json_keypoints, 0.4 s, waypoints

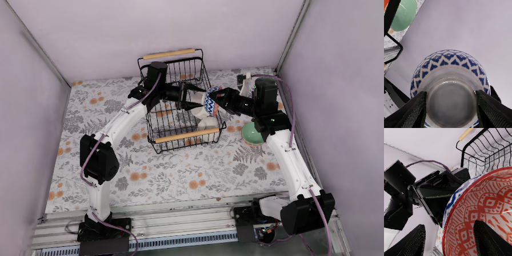R 345 -152 346, 59 75 -31, 19 -50 -85, 46. L 389 -108 294, -8 -96 -25, 66 -24 72, 49. Camera -128 -38 1000, 48 -3 -87, -9 -100 -2
{"right": {"points": [274.1, -241.7, 383.0, 338.8, -135.8, 374.0, 351.3, -168.7, 318.3]}, "left": {"points": [397.7, 8.1, 324.7, 411.2, -115.9, 319.0, 365.9, -99.3, 269.5]}}

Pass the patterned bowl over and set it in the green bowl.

{"right": {"points": [274.3, -241.5, 383.1, 339.5, -136.6, 372.7, 351.3, -167.5, 320.3]}, "left": {"points": [397.1, 8.3, 324.5, 396.5, -110.5, 303.3, 379.3, -104.2, 284.5]}}
